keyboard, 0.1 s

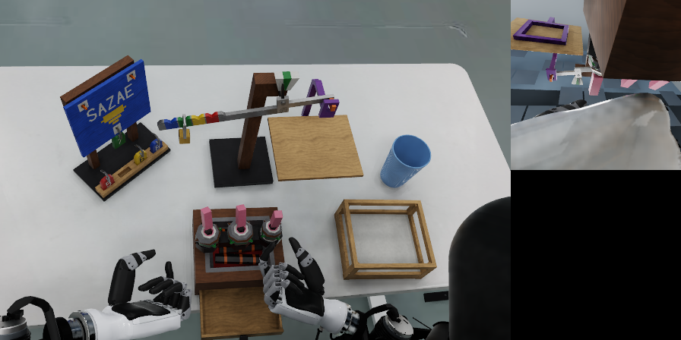R 143 749 307, -29 -31 90, -95 18 -24, 24, tips -45 123 183, -47 169 202, -49 123 148, -68 130 137, -88 137 128. L -53 715 254, 12 23 97, 67 70 -25, 27, tips 36 111 189, 39 175 200, 43 125 148, 65 130 140, 85 134 133. Camera 850, 11 86 51, 99 -13 0

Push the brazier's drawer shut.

R> z5 L> d17 f14 s15 x1
